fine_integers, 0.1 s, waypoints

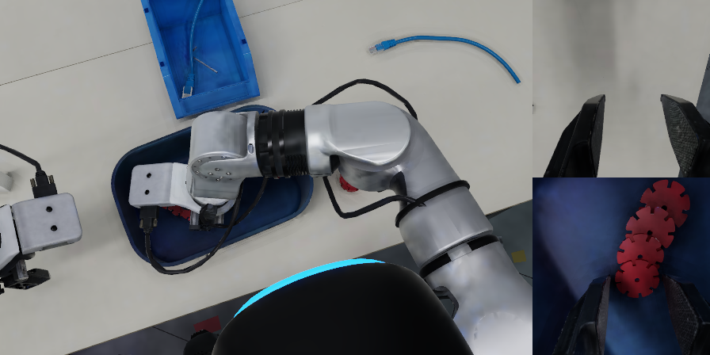R 258 50 19, 5 17 -98, 94 -35 -1, 38. L 242 241 100, -1 -13 -99, -100 -2 1, 41. Camera 75 26 693, 28 -10 -96, -32 -95 0
25770,5014,1858,-24847,-17216,-2142,3791,24180,24102,10026,21684,-21296,1356,4065

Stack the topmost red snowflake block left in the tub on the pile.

25860,5029,1716,-24839,-17246,-2230,2540,24226,24081,10052,21704,-21287,1317,4005
